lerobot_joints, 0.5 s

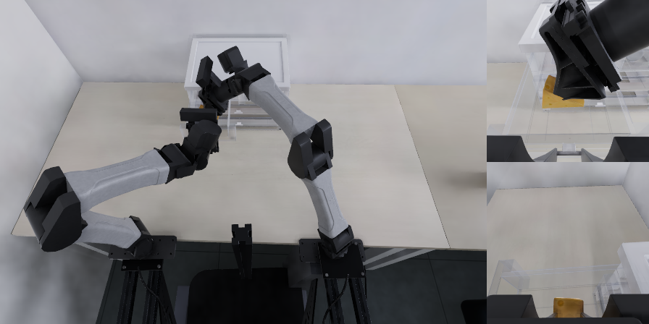R joints 35 130 132 -49 -41 -34, 400 104 192, 4 83 -56, 100 -7 -2, 22. L joints -49 76 47 -6 -42 -24, 308 95 182, 90 -1 -43, -2 -100 -2, 26. Camera -166 -37 876, 48 3 -87, 1 -100 -2
{"right_j1.pos": 35.3, "right_j2.pos": 130.3, "right_j3.pos": 131.5, "right_j4.pos": -48.8, "right_j5.pos": -40.5, "right_j6.pos": -33.8, "right_grip.pos": 29, "left_j1.pos": -48.8, "left_j2.pos": 76.5, "left_j3.pos": 47.5, "left_j4.pos": -6.4, "left_j5.pos": -42.2, "left_j6.pos": -23.9, "left_grip.pos": 35}

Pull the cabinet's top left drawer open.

{"right_j1.pos": 35.3, "right_j2.pos": 130.6, "right_j3.pos": 132.6, "right_j4.pos": -49.7, "right_j5.pos": -40.5, "right_j6.pos": -34.0, "right_grip.pos": 63, "left_j1.pos": -48.8, "left_j2.pos": 76.5, "left_j3.pos": 47.4, "left_j4.pos": -6.3, "left_j5.pos": -42.0, "left_j6.pos": -24.1, "left_grip.pos": 65}
